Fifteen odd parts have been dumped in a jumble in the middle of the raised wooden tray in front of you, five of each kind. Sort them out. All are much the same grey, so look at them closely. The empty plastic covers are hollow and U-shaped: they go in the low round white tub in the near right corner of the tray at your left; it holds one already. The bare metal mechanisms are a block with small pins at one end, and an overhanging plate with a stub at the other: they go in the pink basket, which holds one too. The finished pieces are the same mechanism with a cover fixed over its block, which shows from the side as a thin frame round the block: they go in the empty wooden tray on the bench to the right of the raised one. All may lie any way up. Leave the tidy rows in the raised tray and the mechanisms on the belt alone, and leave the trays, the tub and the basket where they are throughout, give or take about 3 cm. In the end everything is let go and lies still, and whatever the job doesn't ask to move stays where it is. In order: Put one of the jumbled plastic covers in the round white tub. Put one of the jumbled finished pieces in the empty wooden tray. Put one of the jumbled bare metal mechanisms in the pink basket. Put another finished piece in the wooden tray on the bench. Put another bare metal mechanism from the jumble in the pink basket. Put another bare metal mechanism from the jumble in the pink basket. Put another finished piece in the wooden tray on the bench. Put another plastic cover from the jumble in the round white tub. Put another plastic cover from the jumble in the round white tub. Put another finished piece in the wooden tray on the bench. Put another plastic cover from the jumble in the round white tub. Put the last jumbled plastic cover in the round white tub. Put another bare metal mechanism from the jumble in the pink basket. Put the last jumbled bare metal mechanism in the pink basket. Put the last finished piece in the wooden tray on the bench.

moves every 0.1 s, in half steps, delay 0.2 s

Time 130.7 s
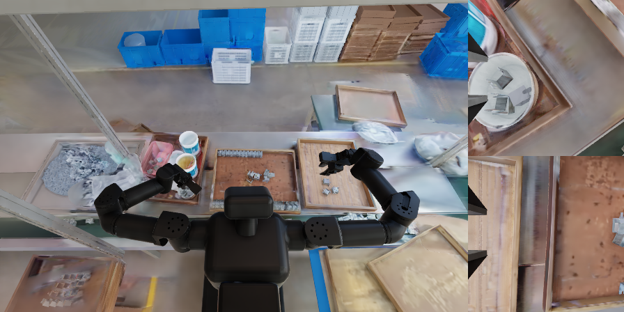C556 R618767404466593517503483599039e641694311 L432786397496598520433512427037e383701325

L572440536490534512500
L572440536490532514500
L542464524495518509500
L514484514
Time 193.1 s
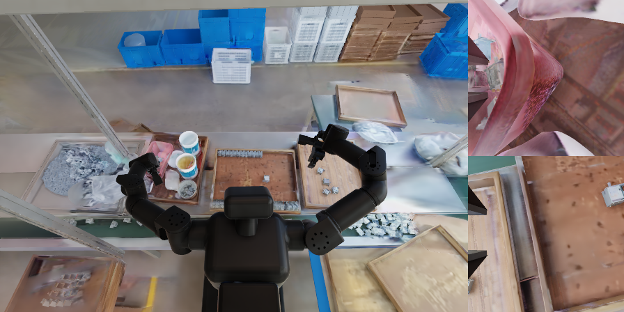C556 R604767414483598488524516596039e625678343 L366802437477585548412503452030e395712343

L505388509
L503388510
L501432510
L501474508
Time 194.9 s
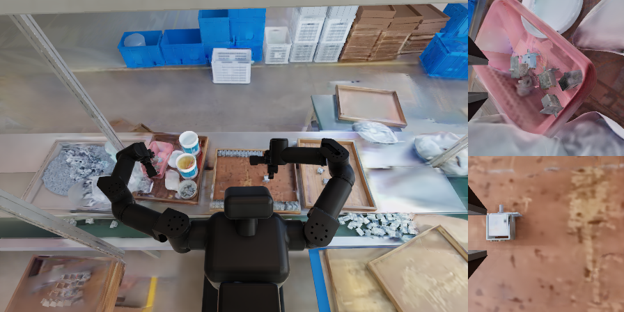C556 R547786405500600500501500600039e603689365 L367778437478584549412504453030e388703336

hold
hold
hold
R502512500500500500521
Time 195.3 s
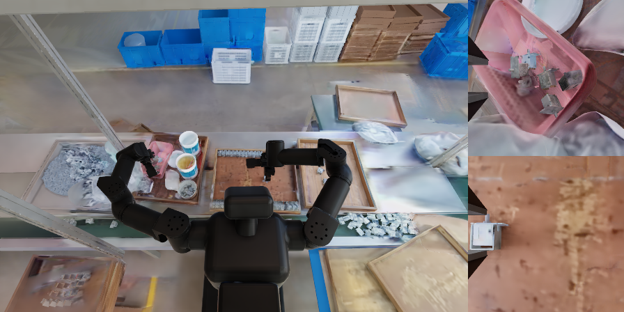C556 R545786404500600499500501600039e601690366 L367778437478584549412504453030e388703336

R506524497500502500521
R505520495500502498514
R501520496
R498524498
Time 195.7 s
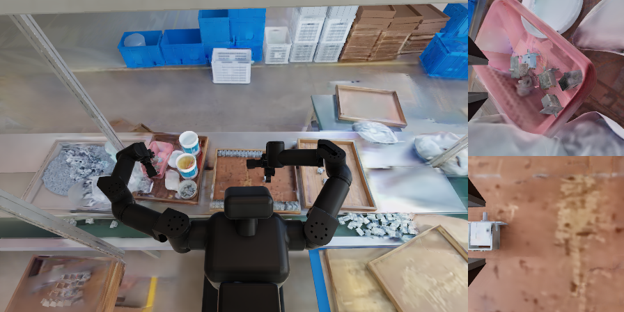C556 R546789404500600500500500600059e601692366 L367778437478584549412504453030e388703336

R499530496
R500532498
R500522498500500500477
R498510498500500500477
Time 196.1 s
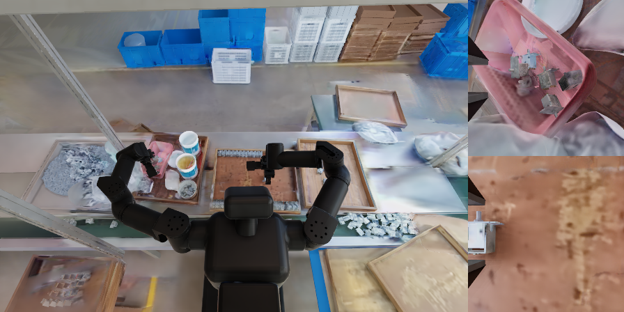C556 R546794404500600500500500600059e601694366 L367778437478584549412504453030e388703336

R498502498500498500485
R498502498500498500490
R498492498500500500490
R498482498498500500490
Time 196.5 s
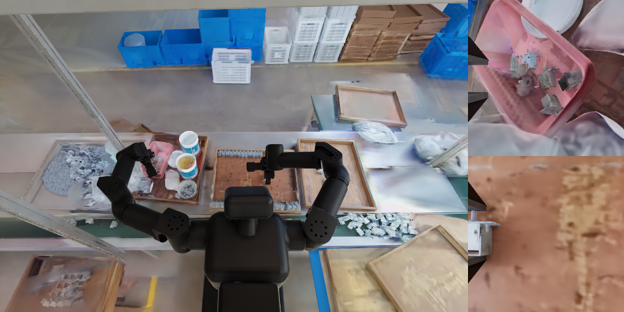C556 R546795404500600500500500600048e601695366 L367778437478584549412504453030e388703336

R498472500
R500470502
R519456505506502497490
R535440507509506495490
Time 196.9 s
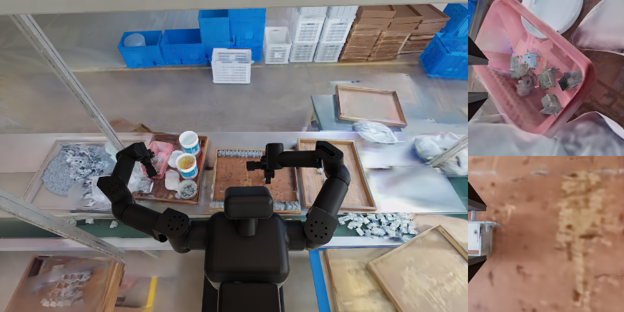C556 R546791404500600499500501600048e602692365 L367778437478584549412504453030e388703336

R560432512515510490490
R579434515518510487490
R587436514520512487490
R591438513520512485490
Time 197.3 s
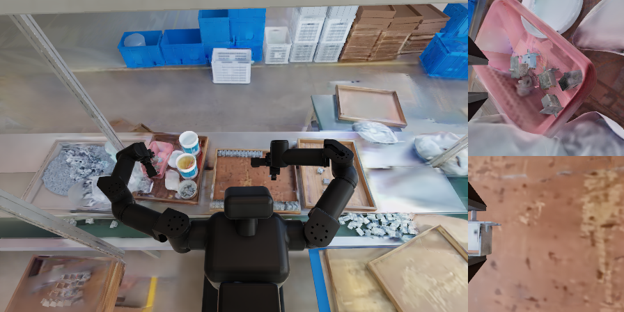C556 R558779405507599508506491599048e608685361 L367778437478584549412504453030e388703336

R589438513518512485490
R587438516520512485490
R589436513520512485490e530454457
R589438512520512485490e528452456
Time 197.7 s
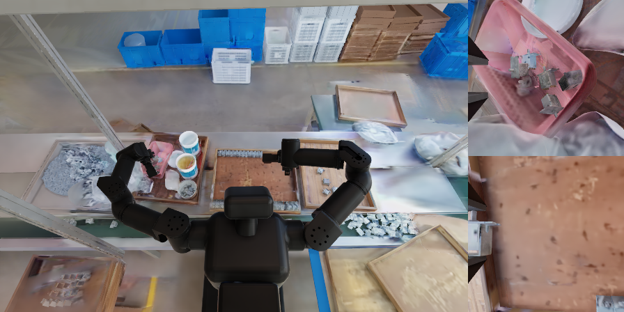C556 R577766408520596521513476596048e616678353 L367778437478584549412504453030e388703336

R591434515520514485490
R591436511518514485490
R553462506511508492490
R514488500
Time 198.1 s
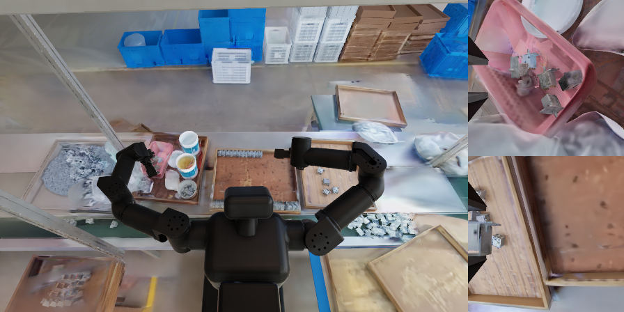C556 R595754411532589532518461590048e621672346 L367778437478584549412504453030e388703336

hold
hold
hold
hold
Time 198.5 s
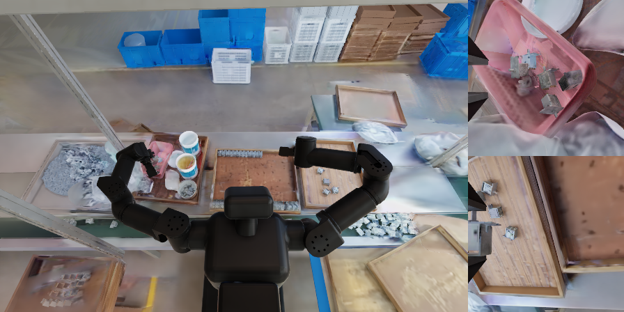C556 R597752411533589532519460590048e623671343 L367778437478584549412504453030e388703336

R501504506e502504500
R507518519503500504490e504512501
R516538538503502510490e507524503
R532558552504506512490e509536505
R549576558504508512490e509546505
R571590557504508512490e510552503
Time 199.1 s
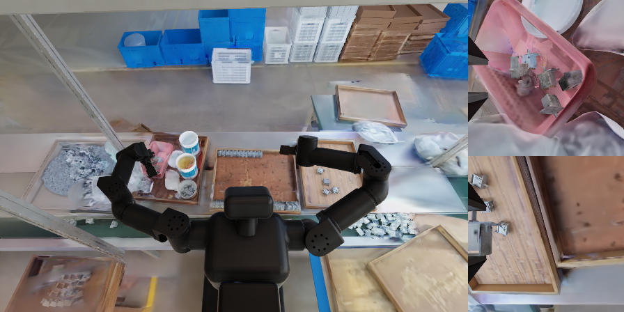C556 R599758419528589535521458588048e624675343 L367778437478584549412504453030e388703336

R594600551503508508490e514558498
R617606538502506502490e514562496
R632612515500504498490e513560492
R643612494497504494490e512558488
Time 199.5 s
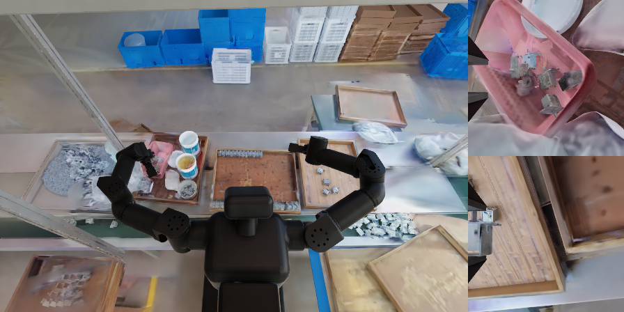C556 R616777431524589539526456586048e627686343 L367778437478584549412504453030e388703336

R648606475495502491490e512556484
R642594459492498489490e510550482
R630580447492498487490e510542482
R609564444490498487490e508534483
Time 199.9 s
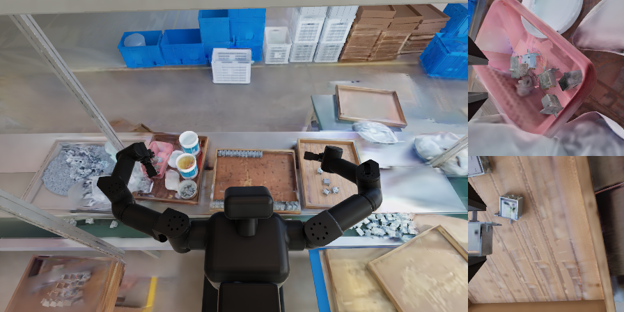C556 R644797429527589537522456587048e629696341 L367778437478584549412504453030e388703336

R580548452491498491490e504526487
R550526471495500495490e503514492
R521510489e502506498
R506502497
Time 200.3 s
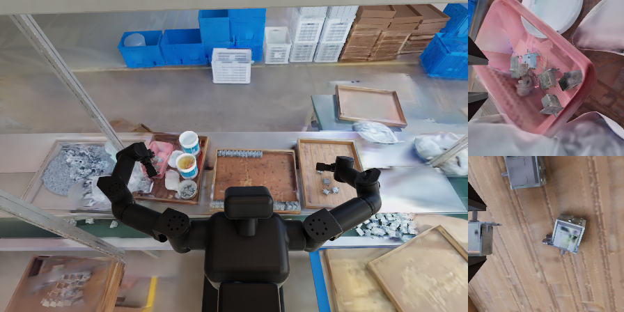C556 R661807420533589533518460590048e630702338 L367778437478584549412504453030e388703336

hold
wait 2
R502510500
R504520499
R500526500
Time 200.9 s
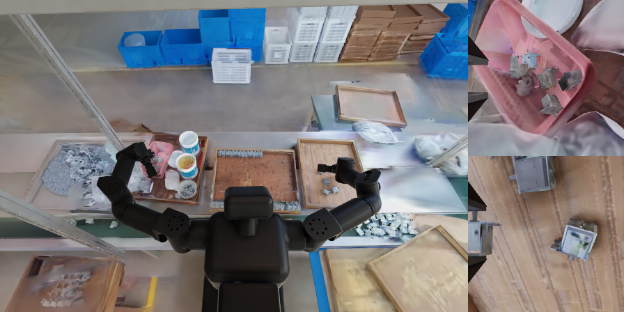C556 R662807420533588533518459590048e630703338 L367778437478584549412504453030e388703336

R498524500
R498516500500500500514
R500508500500500500510
R498502502500500502507
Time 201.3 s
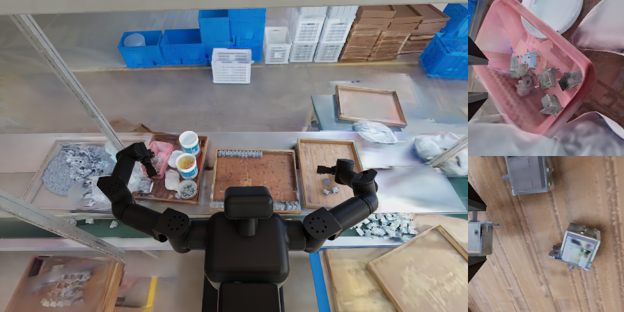C556 R662812420534588533518460590050e629705339 L367778437478584549412504453030e388703336

R496502503
R491472493
R484444486
R491426495
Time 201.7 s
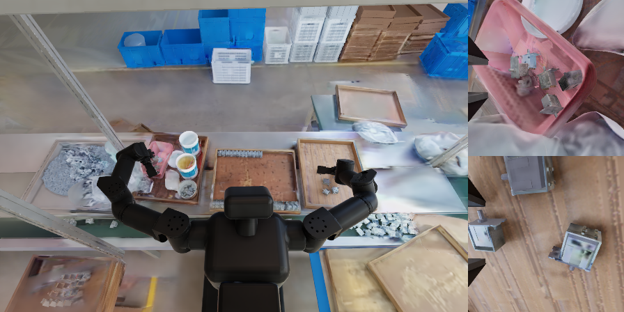C556 R661810419533589532518460590057e630703338 L367778437478584549412504453030e388703336

R494426503
R499424504
R499424504
R501454504
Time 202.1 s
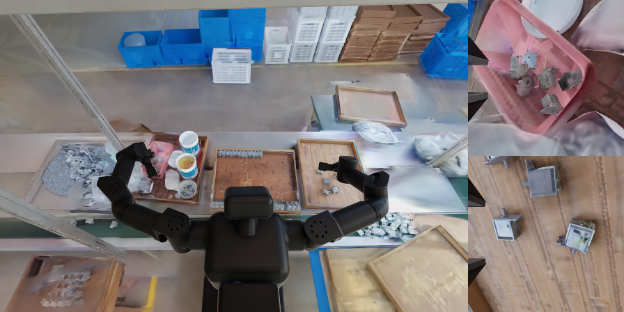C556 R660796418533589532518460590057e634697331 L367778437478584549412504453030e388703336

R501484504
hold
hold
hold
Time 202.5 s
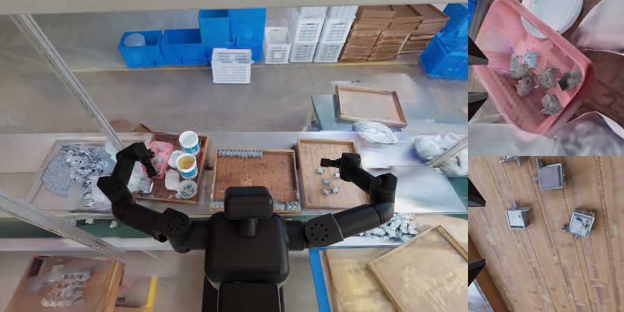C556 R660790418533588533518460590057e636695328 L367778437478584549412504453030e388703336

hold
hold
hold
hold
